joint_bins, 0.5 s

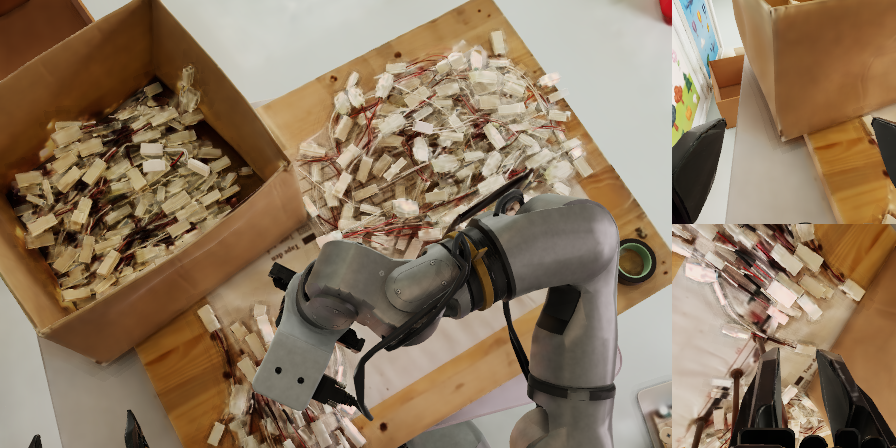R joints -113 -54 68 -24 35 47 75, 228 -8 144, 10 22 -97, 79 58 22, 21. L joints 31 60 72 -51 -104 55 11, 231 216 147, 92 -23 -32, -24 -97 1, 82. Camera 107 19 873, 25 -14 -96, -48 -87 0

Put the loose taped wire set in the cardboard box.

145 133 145 97 121 119 119 66 128 128 128 128 128 128 128 255
